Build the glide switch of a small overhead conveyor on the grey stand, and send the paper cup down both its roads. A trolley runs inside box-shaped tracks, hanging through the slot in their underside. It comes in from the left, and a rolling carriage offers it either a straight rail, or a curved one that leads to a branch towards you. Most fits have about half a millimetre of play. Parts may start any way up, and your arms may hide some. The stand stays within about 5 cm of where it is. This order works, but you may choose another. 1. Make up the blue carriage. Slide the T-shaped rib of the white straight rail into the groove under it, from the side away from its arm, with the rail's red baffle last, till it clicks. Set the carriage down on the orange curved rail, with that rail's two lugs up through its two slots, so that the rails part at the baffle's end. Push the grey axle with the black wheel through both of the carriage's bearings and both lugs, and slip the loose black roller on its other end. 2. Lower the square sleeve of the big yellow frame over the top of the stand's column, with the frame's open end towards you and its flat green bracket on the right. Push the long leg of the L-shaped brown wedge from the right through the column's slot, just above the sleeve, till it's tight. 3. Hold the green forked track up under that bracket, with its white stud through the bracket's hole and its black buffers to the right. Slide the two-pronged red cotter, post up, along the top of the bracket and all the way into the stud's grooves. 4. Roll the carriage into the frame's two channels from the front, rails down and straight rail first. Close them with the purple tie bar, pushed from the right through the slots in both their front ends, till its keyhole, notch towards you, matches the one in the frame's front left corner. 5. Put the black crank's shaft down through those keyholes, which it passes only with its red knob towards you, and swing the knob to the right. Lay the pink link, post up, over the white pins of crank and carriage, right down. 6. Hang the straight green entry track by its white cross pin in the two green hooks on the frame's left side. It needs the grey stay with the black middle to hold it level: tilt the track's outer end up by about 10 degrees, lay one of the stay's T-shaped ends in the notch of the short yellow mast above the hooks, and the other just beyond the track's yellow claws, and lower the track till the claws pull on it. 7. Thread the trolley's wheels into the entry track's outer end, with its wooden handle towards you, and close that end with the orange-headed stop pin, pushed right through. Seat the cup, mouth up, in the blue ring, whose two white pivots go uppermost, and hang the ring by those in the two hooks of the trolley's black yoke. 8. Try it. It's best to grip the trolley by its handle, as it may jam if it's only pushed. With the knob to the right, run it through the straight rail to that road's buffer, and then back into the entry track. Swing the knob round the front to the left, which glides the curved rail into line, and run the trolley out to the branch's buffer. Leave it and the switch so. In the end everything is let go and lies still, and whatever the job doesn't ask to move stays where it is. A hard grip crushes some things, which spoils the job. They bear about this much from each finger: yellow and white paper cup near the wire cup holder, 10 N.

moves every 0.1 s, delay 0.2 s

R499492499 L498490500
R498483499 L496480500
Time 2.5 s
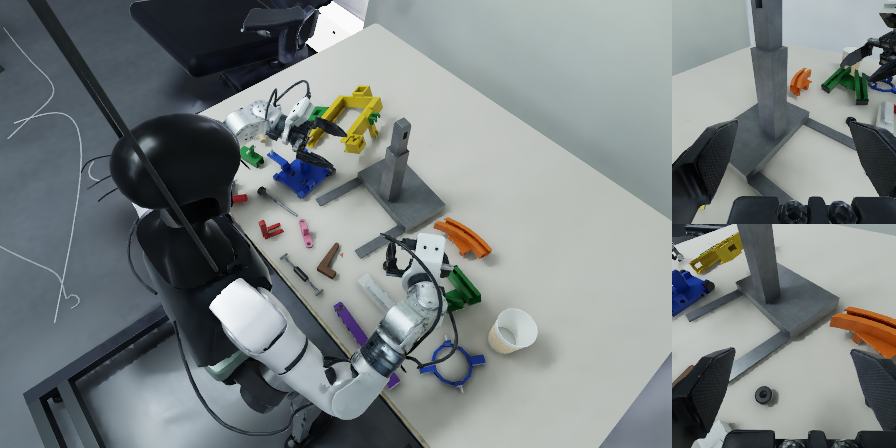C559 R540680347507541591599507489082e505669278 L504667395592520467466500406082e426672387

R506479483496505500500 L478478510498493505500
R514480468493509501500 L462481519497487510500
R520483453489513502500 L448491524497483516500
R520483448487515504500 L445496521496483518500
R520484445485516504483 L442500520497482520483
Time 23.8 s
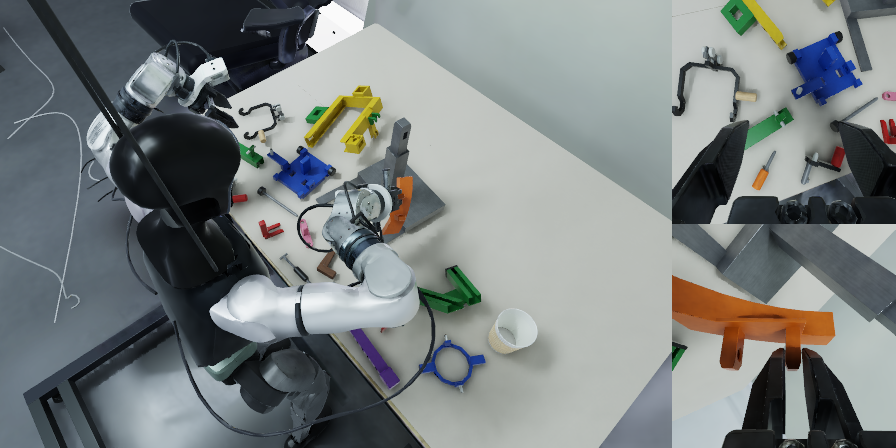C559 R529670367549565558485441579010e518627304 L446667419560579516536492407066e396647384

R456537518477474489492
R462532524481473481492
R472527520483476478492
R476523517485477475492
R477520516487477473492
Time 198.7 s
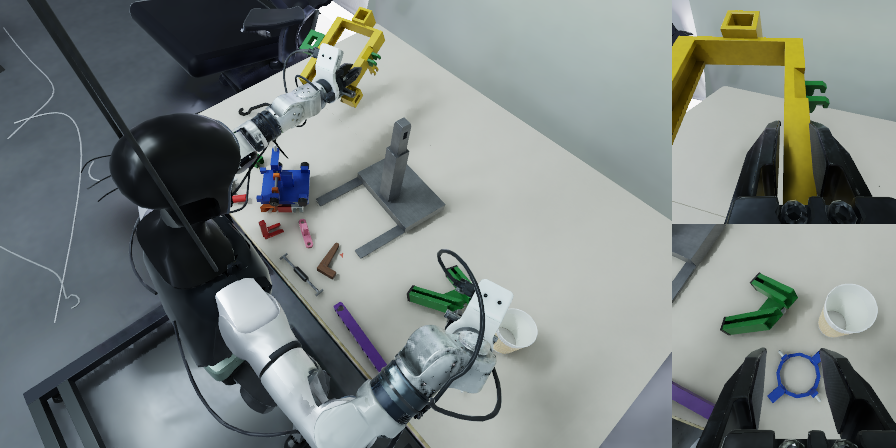C559 R556666304536576554585498447036e504638262 L514655454562505578579495438019e450657389

L496437491529504499490
L497440488529505500490
L497443485529505501490
L498446482528505502490
L497449481528504503490
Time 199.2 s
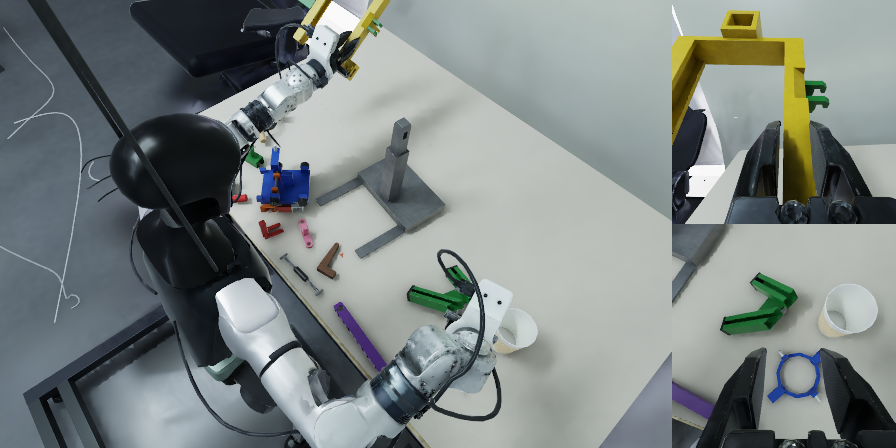C559 R556666304536576554585498447036e504638262 L513636453567480571574523437019e446654392

L499452478527505504490
L498456476527504504490
L498459475526504505490
L501462472526505506490
L500464473526504507490
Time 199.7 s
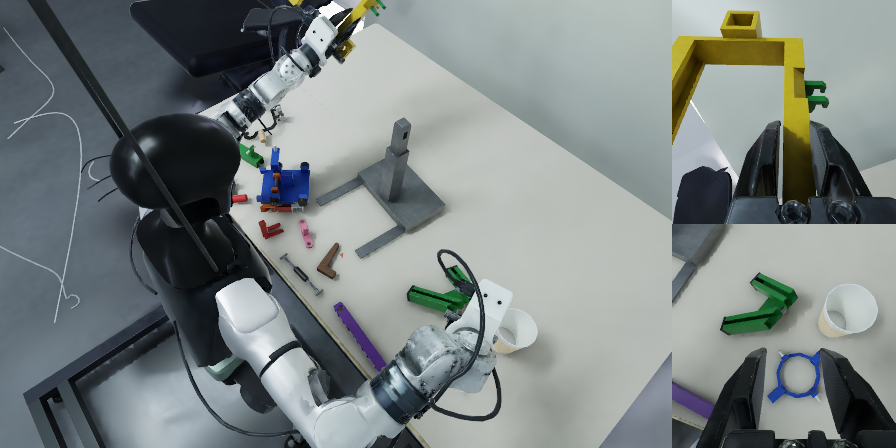C559 R556666304536576554585498447036e504638262 L513622446574465557566553447019e443651394

L500474480517503503490
L497481489509502499490
L497486495503501497490
L496486497502501496490
L495486497502501496490
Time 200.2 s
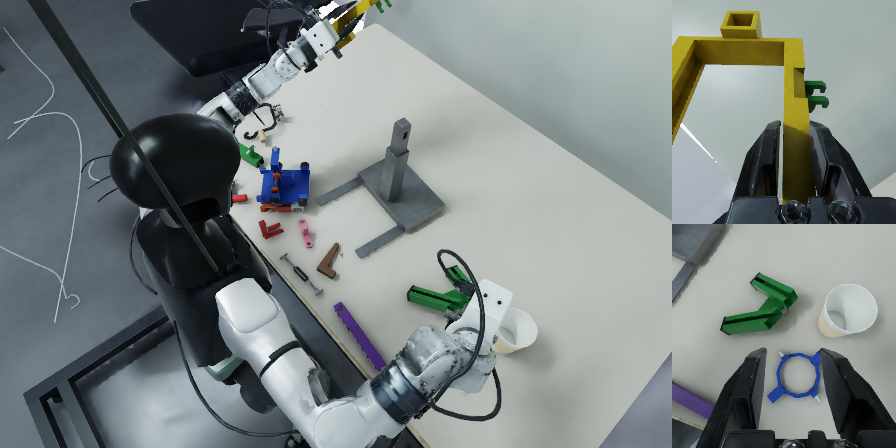C559 R556666304536576554585498447036e504638262 L514616440580461546558569457019e441648395

L494485498502501495490
L495487498501501496490
L496490499501500497490
L498496500
hold
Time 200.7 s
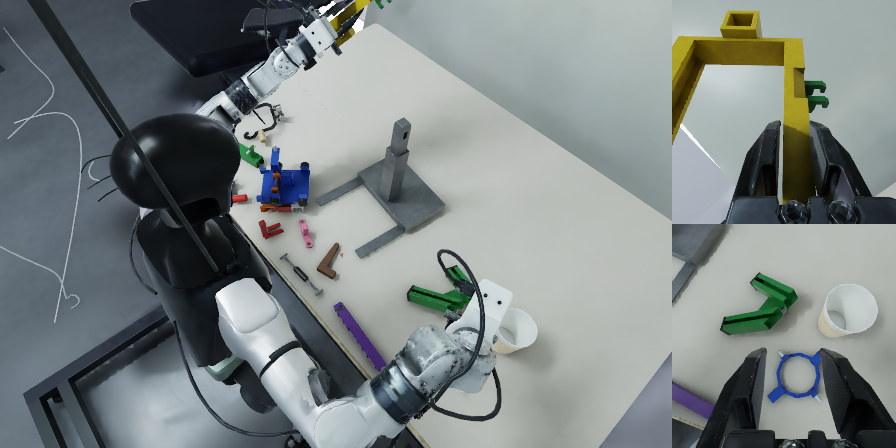C559 R556666304536576554585498447036e504638262 L513613439579458545560568458019e441648395

L502494491508501504490
L504490482515501508490
L507488473522502511490
L510490469523503512490
L512493467522504513490
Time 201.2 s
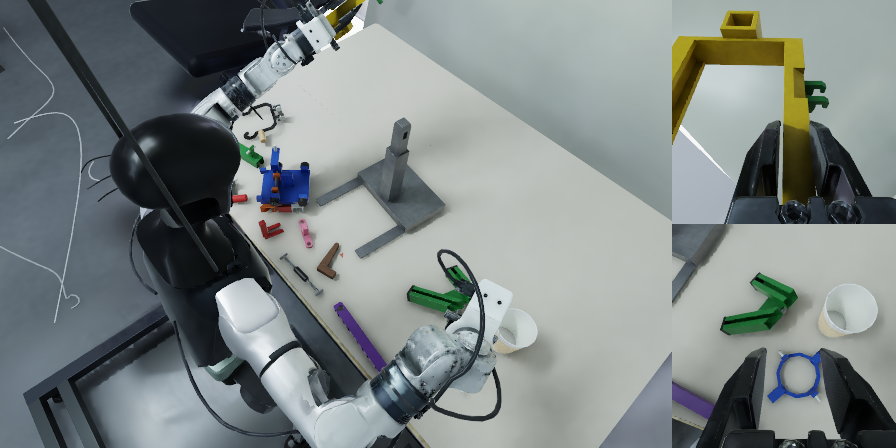C559 R556666304536576554585498447036e504638262 L513609435582456538556576468019e439646396

L512494467522503513490
L513496465522503512490
L513498465522503512490
L512500466522503512490
L511501467522503512490
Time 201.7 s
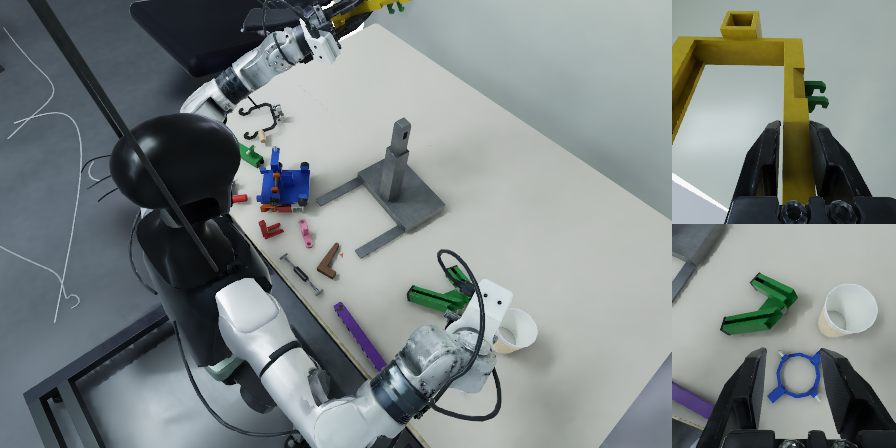C559 R556666304536576554585498447036e504638262 L518604420591461518540591495019e438641396

L511504468522502512490
L510506469521501511490
L509508472521500511490
L508509474521500511490
L507510477521499510490
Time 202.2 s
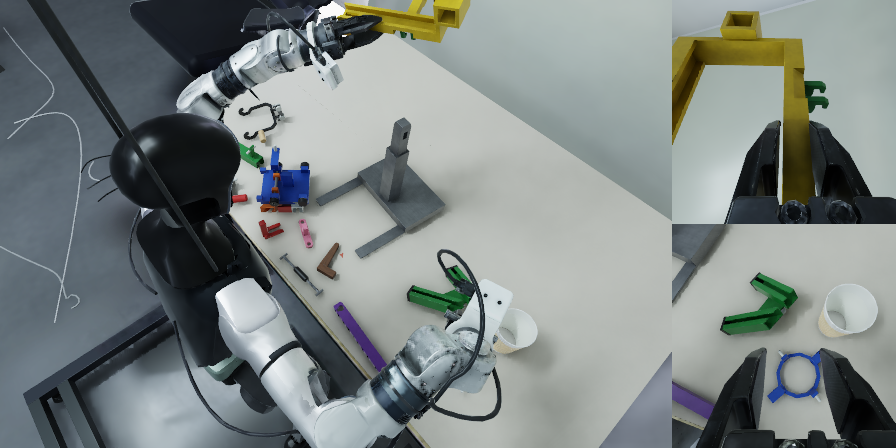C559 R556666304536576554585498447036e504638262 L522604403597474499525593526019e438636396

L506511480521498510490
L506513482521497510490
L505513484522496509490
L504513488521495509490
L504512491521494508490
